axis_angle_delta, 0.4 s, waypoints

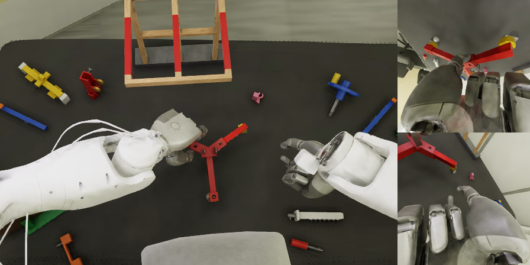R 427 -154 128, 53 67 -51, 63 9 77, 23, tips -48 -75 196, -45 -103 196, -28 -73 100, -8 -77 94, 10 -85 84. L 446 54 99, 7 -19 -98, 92 -36 14, 19, tips -47 79 192, -46 107 191, -28 77 99, -7 79 94, 11 85 83. Camera 170 35 1015, 32 1 -95, 2 -100 0

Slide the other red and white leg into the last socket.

right position: -0.5 0.1 -0.2; rotation: 0.46 0.42 -0.78 0.2; gripper: 2.6; thumb: 0.0 -0.1 0.0; index: 0.0 0.1 0.0; middle: 0.0 0.0 0.0
left position: -1.1 1.6 -4.6; rotation: -0.34 0.78 0.52 12.3; gripper: 0.0; thumb: 0.0 0.0 0.0
